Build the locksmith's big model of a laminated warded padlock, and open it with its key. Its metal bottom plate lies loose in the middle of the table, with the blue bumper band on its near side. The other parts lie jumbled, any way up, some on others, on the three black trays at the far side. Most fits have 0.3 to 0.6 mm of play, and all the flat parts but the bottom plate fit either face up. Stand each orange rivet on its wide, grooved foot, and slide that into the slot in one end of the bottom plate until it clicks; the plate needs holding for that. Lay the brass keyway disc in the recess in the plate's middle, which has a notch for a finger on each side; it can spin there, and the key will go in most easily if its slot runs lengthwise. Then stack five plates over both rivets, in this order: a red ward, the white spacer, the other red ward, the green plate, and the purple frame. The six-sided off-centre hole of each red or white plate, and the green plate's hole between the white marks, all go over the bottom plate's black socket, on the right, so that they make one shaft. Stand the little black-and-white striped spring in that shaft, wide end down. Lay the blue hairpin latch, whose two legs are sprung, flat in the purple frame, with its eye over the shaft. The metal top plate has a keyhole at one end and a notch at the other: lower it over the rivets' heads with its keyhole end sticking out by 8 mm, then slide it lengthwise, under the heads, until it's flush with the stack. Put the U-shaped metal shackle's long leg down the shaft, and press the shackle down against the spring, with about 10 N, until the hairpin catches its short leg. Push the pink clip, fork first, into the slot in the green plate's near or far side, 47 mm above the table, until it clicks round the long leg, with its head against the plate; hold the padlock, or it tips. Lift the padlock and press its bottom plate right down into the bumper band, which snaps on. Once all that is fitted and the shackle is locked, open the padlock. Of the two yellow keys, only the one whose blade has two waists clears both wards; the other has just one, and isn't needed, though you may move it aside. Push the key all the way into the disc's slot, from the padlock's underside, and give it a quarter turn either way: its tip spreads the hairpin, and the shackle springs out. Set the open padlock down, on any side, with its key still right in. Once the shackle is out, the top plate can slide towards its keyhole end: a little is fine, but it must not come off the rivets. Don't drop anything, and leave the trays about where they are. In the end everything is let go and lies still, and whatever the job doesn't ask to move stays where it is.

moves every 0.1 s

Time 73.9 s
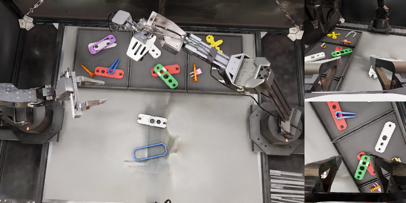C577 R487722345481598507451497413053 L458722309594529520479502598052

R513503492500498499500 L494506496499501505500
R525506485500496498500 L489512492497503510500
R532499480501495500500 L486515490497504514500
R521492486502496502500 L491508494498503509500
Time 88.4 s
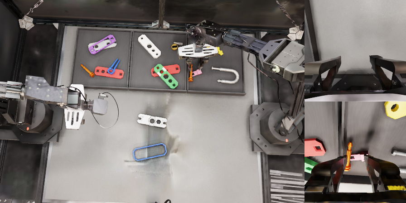C577 R542764344503596471400500491030 L433744296501600501505499600052

hold
hold
hold
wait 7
R500487499
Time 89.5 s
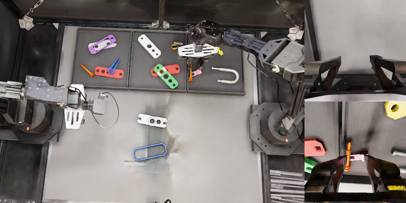C577 R542764344503595470400501491030 L433744296501600501505499600052

R500473500
R500475500
R498482501
R499491501
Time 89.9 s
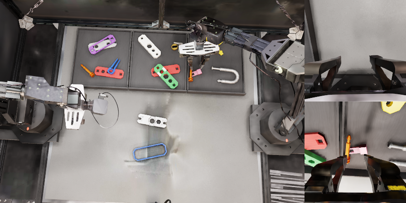C577 R543759344504595469400501491030 L433744296501600501505499600052

R499492501
R498493501
R499495501
R499497500
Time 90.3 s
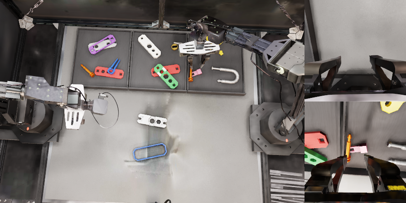C577 R542758344503595470400501491030 L433744296501600501505499600052

hold
hold
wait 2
R496499497500503500500
R494499495499506501500
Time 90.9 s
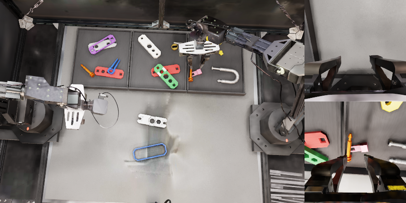C577 R541757344502595470400500493030 L433744296501600501505499600052

R493500494499507500500
R494501494499507500500
R495501493499506500500
R494501493498506500500
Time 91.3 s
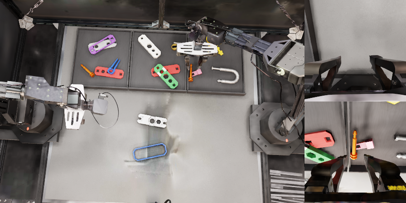C577 R539757343499595470400500502030 L433744296501600501505499600052

R497502493498505500500
R499503495499503499500
R500502496
R503502497
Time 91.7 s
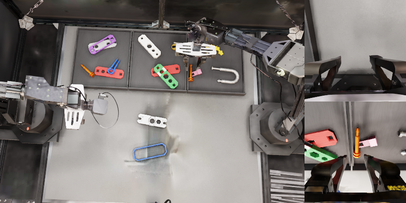C577 R537756342498595469400500505030 L433744296501600501505499600052

R503503498
R504503498
R503502499
R503502499
hold
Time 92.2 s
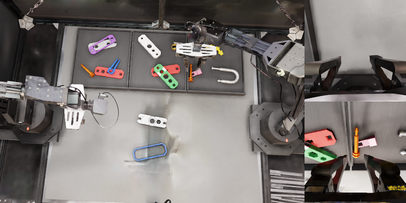C577 R538757341499595469400500505030 L433744296501600501505499600052

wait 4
R500507500
R500512500499499501500
R500516499
R501514499
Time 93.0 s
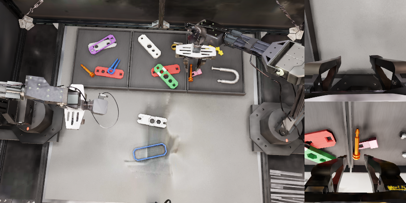C577 R538759341498595469400499504030 L433744296501600501505499600052

R501513499
R501513500
R501514500
R502512500
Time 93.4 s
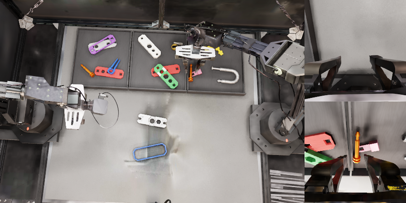C577 R537761341498595469400499504030 L433744296501600501505499600052

R501512500
R502512499
R501511500
R502510501
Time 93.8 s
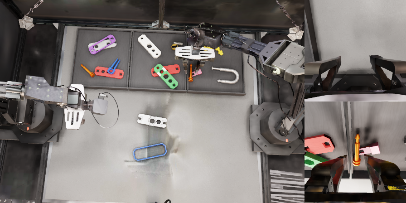C577 R537763341498595469400499504030 L433744296501600501505499600052

R501507500
R502506500
R501505500
R502506500
R501506499
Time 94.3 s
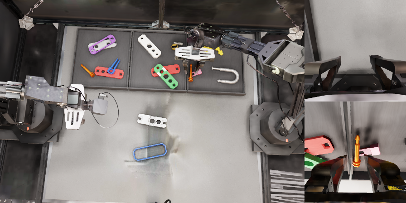C577 R538764341498595469400499504030 L433744296501600501505499600052

R502504500
R501503499
R501501500
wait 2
R499502500
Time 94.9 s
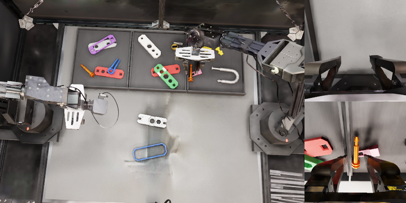C577 R538765341498595468400500504030 L433744296501600501505499600052

R500505500
R499505500
R500504500
R500504500
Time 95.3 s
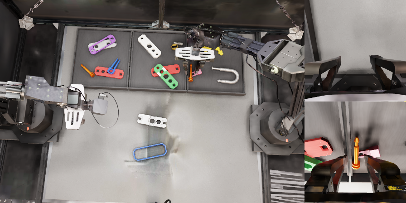C577 R538766341498595468400499504030 L433744296501600501505499600052

R500504500
R500504500
R500504500
R500504500
R500504500
R500504499
R500504500
R500501500501500499470
R500498500501500499470
R502499500500500499483
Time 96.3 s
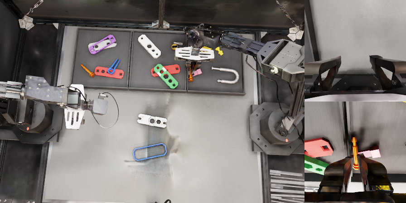C577 R538766341498595468400499504005 L433744296501600501505499600052

hold
hold
hold
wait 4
R500499500500500500526
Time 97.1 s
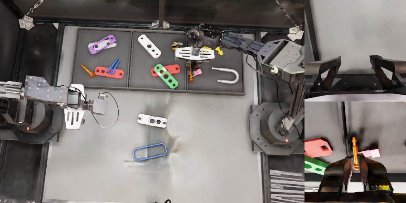C577 R538765341498595468400500504008 L433744296501600501505499600052

R500499500500500500526
R500499500500500500519
hold
hold
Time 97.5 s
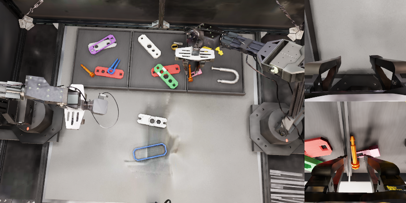C577 R538765341499595468400500504030 L433744296501600501505499600052

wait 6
R499486501
R499471500
R498475501
R497484503
